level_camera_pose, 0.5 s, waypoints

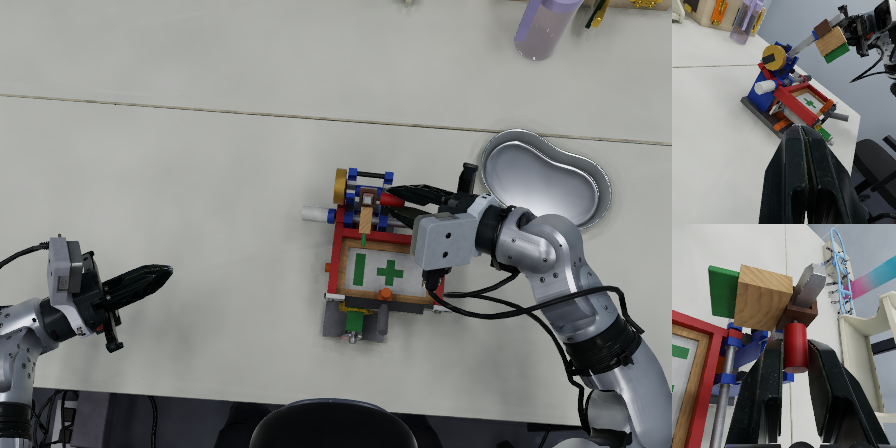R 63 735 249, -83 39 41, 9 -64 77, 14. L -190 785 181, 91 2 42, 37 -51 -78, 0. Camera 925, 0 96 29, 100 0 0
R516684312417539541509436577014 L452696295591502542537449422000

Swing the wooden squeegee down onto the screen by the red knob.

R514695302418539541509438578011 L452696295591502542537449423000
